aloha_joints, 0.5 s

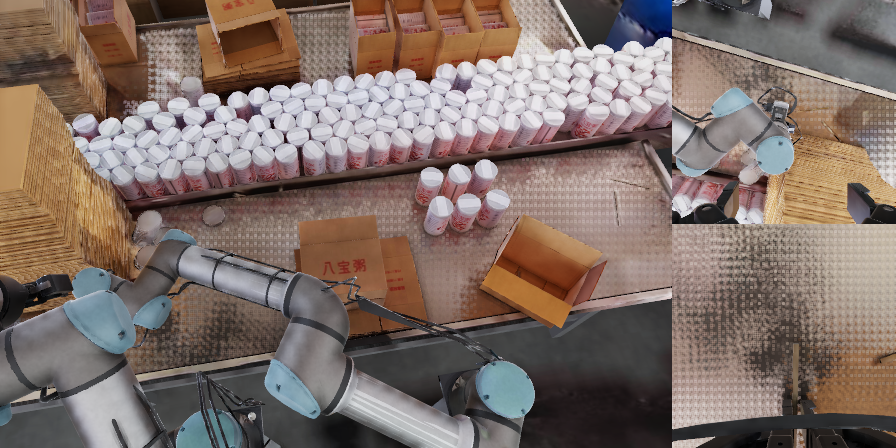R joints 149 -23 33 -107 -100 56, 388 519 18, 21 1 -98, -4 100 0, 10. L joints 107 -127 94 -80 -91 2, 219 510 512, 36 10 -93, -27 96 0, 87. Camera -116 70 1254, 47 -8 -88, -16 -99 0
[1.876, -2.208, 1.647, -1.390, -1.587, 0.038, 1.00, 2.601, -0.400, 0.582, -1.869, -1.745, 0.983, 0.12]

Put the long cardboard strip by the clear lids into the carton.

[1.876, -2.208, 1.647, -1.390, -1.587, 0.038, 1.00, 2.600, -0.395, 0.582, -1.874, -1.742, 0.983, 0.13]
